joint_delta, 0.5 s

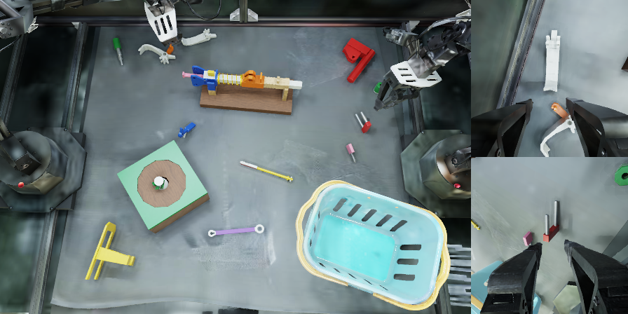R joints -76 -17 56 34 61 -26, 146 -321 78, -21 44 -87, 31 -82 -49, 23. L joints 52 18 12 -5 44 36, 356 175 56, 16 -21 -96, -94 -32 -9, 42. Camera -248 -5 862, 32 2 -95, 2 -100 -2

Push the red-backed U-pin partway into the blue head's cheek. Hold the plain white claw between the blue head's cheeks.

R550543524543427481501 L503545490494462508501
